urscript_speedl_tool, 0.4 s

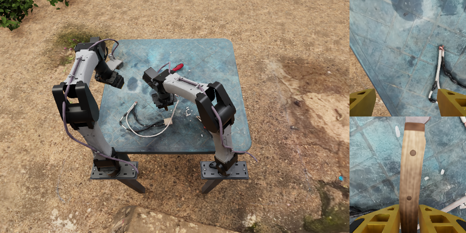R -66 792 493, -3 98 19, 95 -3 31, 16. L -313 727 573, 6 99 15, 92 0 -38, 60. Camera 885, -2 88 47, 100 2 0

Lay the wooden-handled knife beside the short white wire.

speedl(in_tool([0.046, -0.091, 0.068, 0.00, -0.01, -0.01]), a=5) # right
rq_move(255) # right
speedl(in_tool([0.000, 0.000, 0.000, 0.00, 0.00, 0.00]), a=5) # left
rq_move(91) # left
